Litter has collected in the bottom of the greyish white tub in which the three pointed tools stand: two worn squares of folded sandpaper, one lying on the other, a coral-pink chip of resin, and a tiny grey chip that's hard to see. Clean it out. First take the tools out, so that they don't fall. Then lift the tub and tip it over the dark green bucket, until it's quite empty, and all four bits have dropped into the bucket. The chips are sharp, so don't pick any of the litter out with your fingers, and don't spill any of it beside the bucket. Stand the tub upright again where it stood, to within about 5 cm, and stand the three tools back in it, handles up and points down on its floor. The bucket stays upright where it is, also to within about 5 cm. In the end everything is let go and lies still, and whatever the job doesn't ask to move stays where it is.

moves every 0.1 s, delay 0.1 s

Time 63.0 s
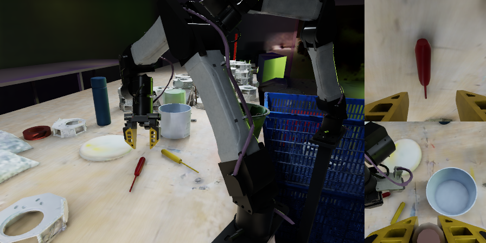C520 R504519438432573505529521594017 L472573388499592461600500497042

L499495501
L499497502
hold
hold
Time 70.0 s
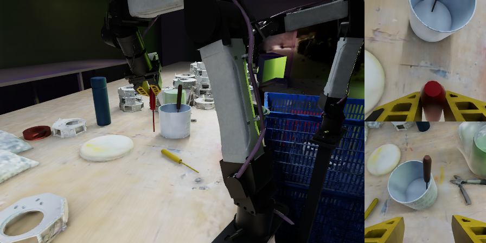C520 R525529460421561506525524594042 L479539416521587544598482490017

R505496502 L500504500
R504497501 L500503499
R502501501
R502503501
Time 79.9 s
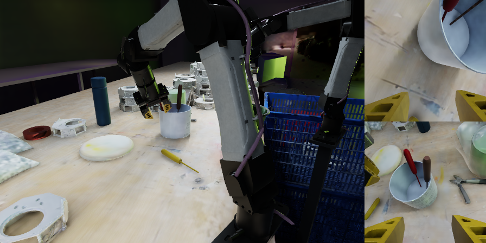C520 R526527461420560505525525594042 L481559427518588544591468526041

L510519470468488495500
L511521468467488494500
L511519468466488494500
L510516469467488495500
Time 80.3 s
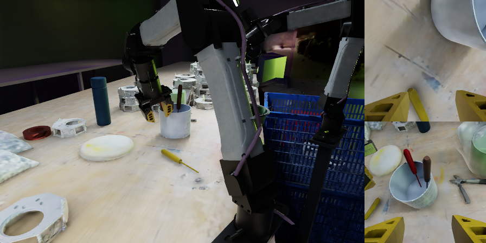C520 R526527461420560505525525594042 L482562420517596522587475543041

L511515468467488495500
L512515467467489495500
L512514467467489494500
L510510474475492495500
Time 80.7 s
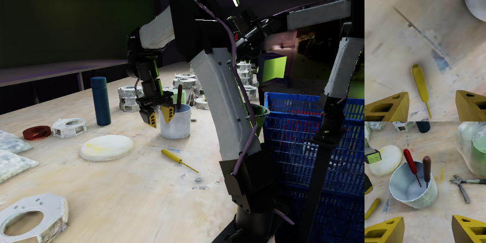C520 R526527461420560505525525594042 L484565413518598498581486557041

L510509475477493496500
L510507477479494496500
L510507479480494497500
L510508481481495496500
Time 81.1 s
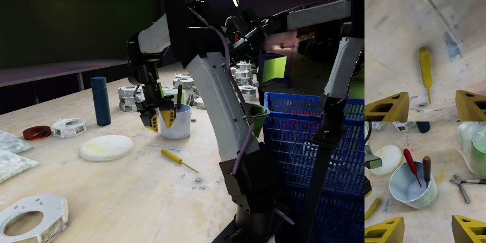C520 R526527461420560505525525594042 L485567408522596483576494565041

L509509483485497497500
L508510486489499497500
L507511488492500497500
L508512488493500497500
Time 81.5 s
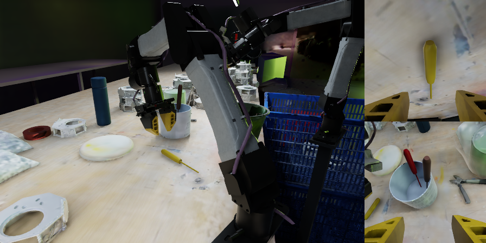C520 R526527461420560505525525594042 L486569405523594476574499567041

L506510490494500497500
L505506493495500498500
L504503494496501498500
L505503494496501498500
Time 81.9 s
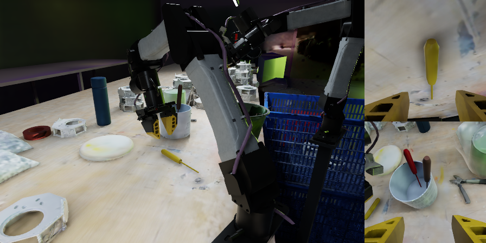C520 R526527461420560505525525594042 L486571404524594475574499567041

L505503494495501498500
L506502494495501498500
L505502494495500498500
L504502494496500498500
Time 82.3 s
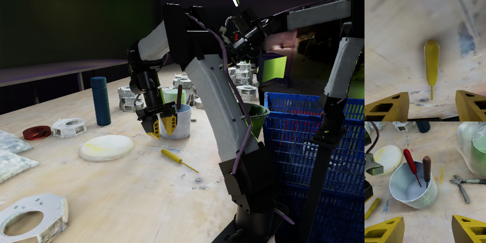C520 R526527461420560505525525594042 L486571404524594475574499567041

L504502495496500498500
L503503496497500499500
L502503497
L501503499
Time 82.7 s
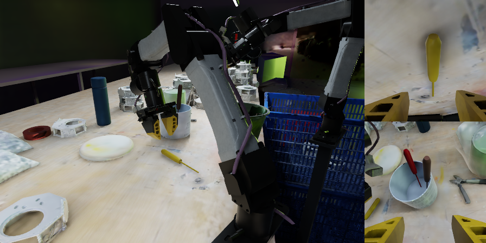C520 R526527461420560505525525594042 L487571402525593472574500567041

hold
hold
hold
hold
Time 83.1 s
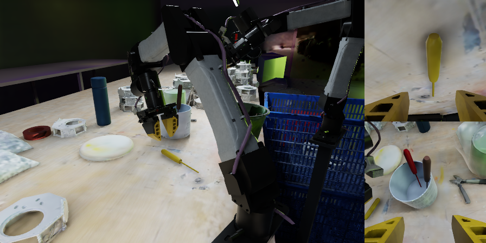C520 R526527461420560505525525594042 L487571402525592471574501567041

hold
L500507502
L500514503502500501500
L499527505503499501500
L498537509505499503500
L499534508504499502500
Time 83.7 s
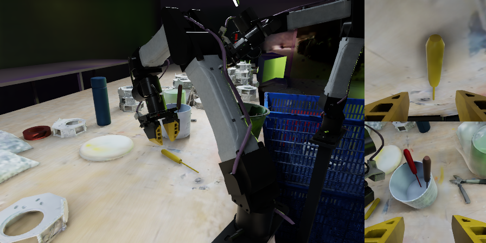C520 R526527461420560505525525594042 L489576401526592469574501567041

L500527505502500501500
L499517506
L498511506503500501500
L498508506503499501500
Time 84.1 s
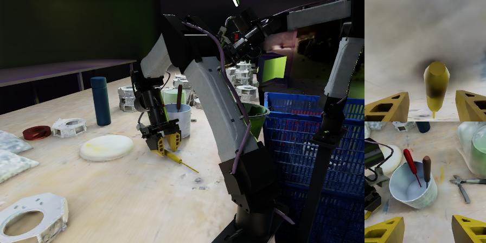C520 R526527461420560505525525594042 L490584400526591469574502567041

L498506506503499501500
L498505505503500501491
L498504505503500501491
L499503504502500501484
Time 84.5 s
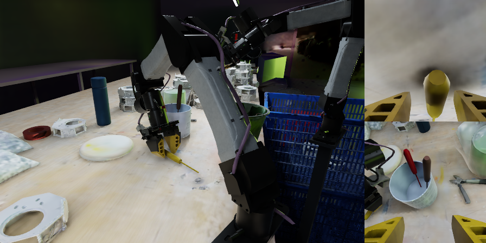C520 R526527461420560505525525594042 L489585400526592469574502567036

L499502505502500500489
L499502505502500500494
L498502504
L498501503
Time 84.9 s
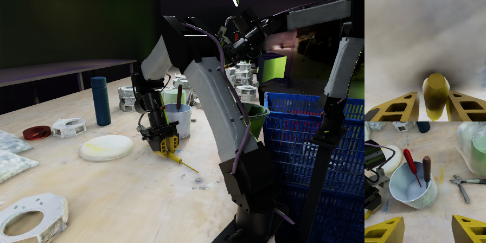C520 R526527461420560505525525594042 L489586401526592470574502567023

L498500503
L499500502501500500486
L499500501501500500486
L499499501501500500491
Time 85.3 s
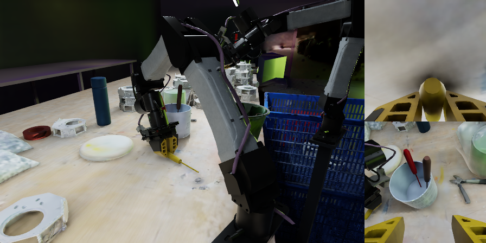C520 R526527461420560505525525594042 L489586401525592470574501567017

L499499501501500500492
L499499501501500500492
L501490500
L502481499499500499490
L502467498501499501490
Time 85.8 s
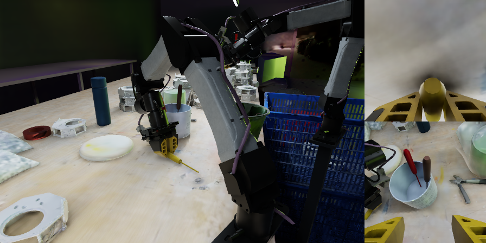C520 R526527461420560505525525594042 L489586401525592470574501567017

L503455497502498502490
L503451499508496507490
L500446504514495512490
L497448509519493516490
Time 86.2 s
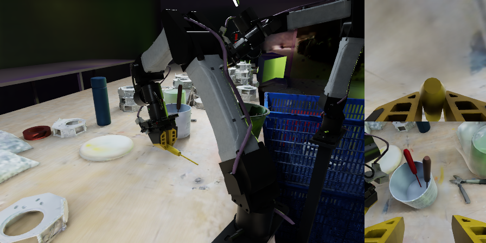C520 R526527461420560505525525594042 L488578402523594474573501568017

L496455511520493517490
L496461512520492518490
L495463513521492519490
L494461514522491520490
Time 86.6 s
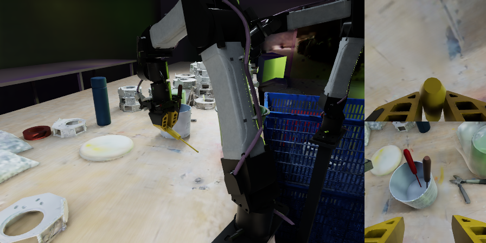C520 R526527461420560505525525594042 L488565406509599494569498572017

L492457515523491521490
L491455517524490521490
L491455517524490521490
L494462513520493518490
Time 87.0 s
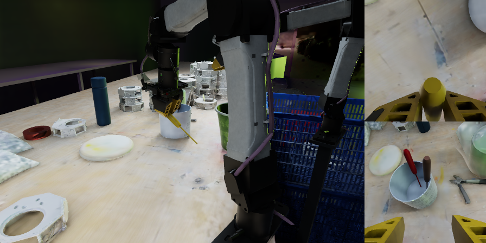C520 R526527461420560505525525594042 L488554409492599514565495576017

L497468509516495515490
L497478505511496511490
L496485503508497508490
L494489502506497506490
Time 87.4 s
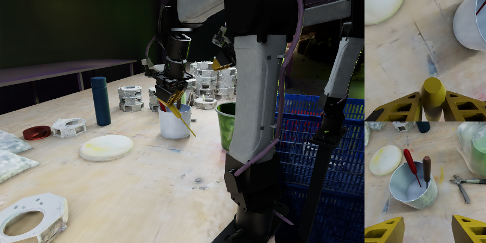C520 R526527461420560505525525594042 L488546412481595525563492577017

L494490502505497505490
L495489502505498505490
L495489502505498505490
L496490502504499504490
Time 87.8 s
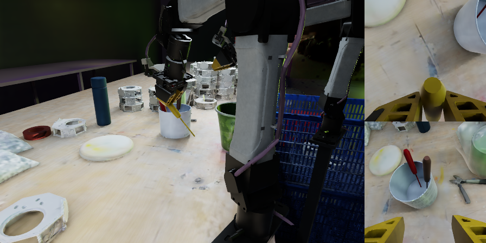C520 R526527461420560505525525594042 L487546412479594526562492578017

L497492502503499503490
L499496501
L500499501
hold
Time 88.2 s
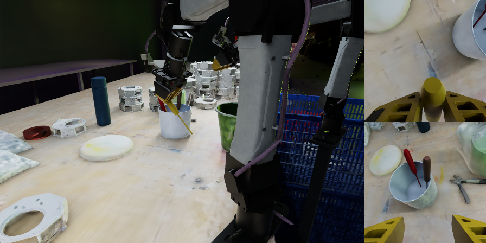C520 R526527461420560505525525594042 L486544412476593529562492578017

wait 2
L499498508501500500490
L498496516502499501490
L495486527508498505490
L491477537513496510490
L489470540517495513490
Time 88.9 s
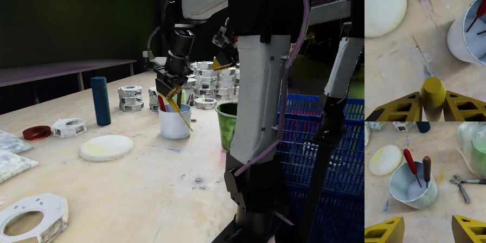C520 R526527461420560505525525594042 L487541416473591532562490578017

L487465540520494515490
L487459538522494516490
L487454536523494517490
L489449534524494517490
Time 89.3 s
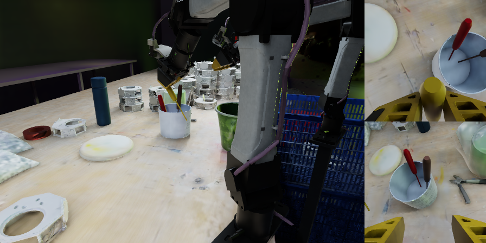C520 R526527461420560505525525594042 L485534427461580545561486578017

L490446532524495517490
L490449534525495518490
L490453537526495518490
L491471532525495517490
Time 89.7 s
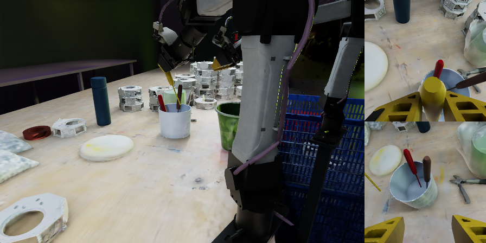C520 R526527461420560505525525594042 L484521437448562559561479576017

L492488525523496515490
L492504517520497513490
L493505514519498512490
L494507512516499510490
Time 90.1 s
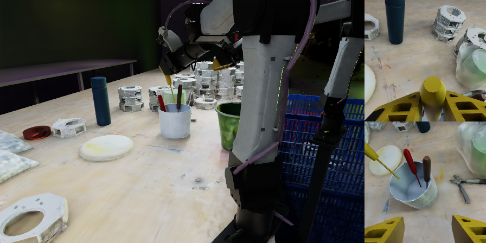C520 R526527461420560505525525594042 L483524442440546565561474575017

L496510511513500507490
L496518509509500505490
L497529509505501503490
L497538508502501502490
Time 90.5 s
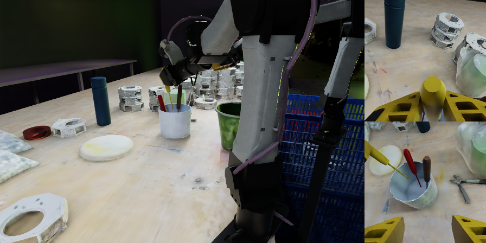C520 R526527461420560505525525594042 L482530443437537569562470573017

L496543506
L495541502499501501490
L494538498497501501490
L495524500
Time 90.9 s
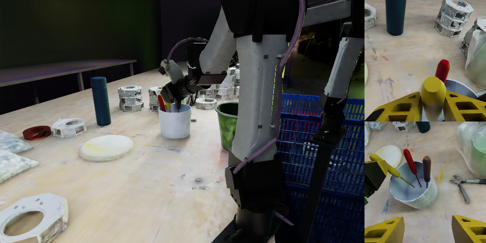C520 R526527461420560505525525594042 L483545442437539567562472574017

L494514502
L495508504
L495507504
L496509503
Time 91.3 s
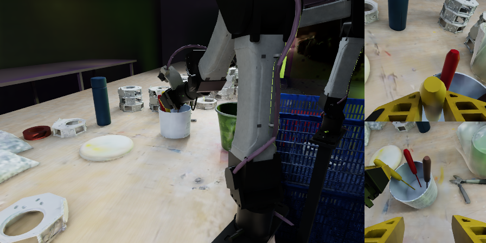C520 R526527461420560505525525594042 L482548441437539567562472574017

L496510503
L497510503
L497509503
L497510503
